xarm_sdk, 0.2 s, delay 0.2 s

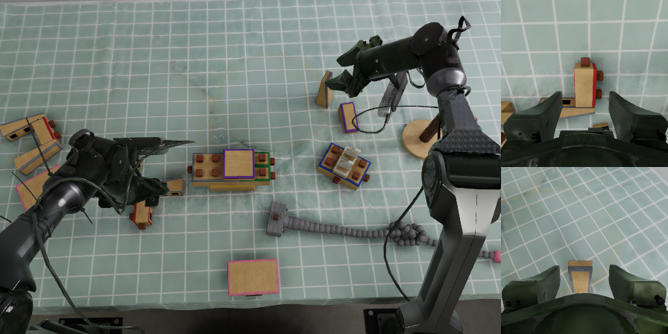R 516 -213 112, 31 57 -76, 88 -47 0, 57. L 259 202 67, 0 -1 -100, 1 100 -1, 58. Camera 3 -12 856, 38 -1 -93, -3 -100 0
right.set_servo_cartesian([515.5, -213.0, 112.0, 179.7, -40.1, 62.0])
right.set_gripper_position(484)
left.set_servo_cartesian([259.2, 202.0, 67.4, -179.7, -0.1, 179.6])
left.set_gripper_position(490)

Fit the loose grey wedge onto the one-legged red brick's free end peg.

right.set_servo_cartesian([516.1, -203.3, 86.8, 180.3, -39.9, 61.9])
right.set_gripper_position(487)
left.set_servo_cartesian([259.2, 202.2, 44.7, -179.7, 0.1, 179.8])
left.set_gripper_position(496)
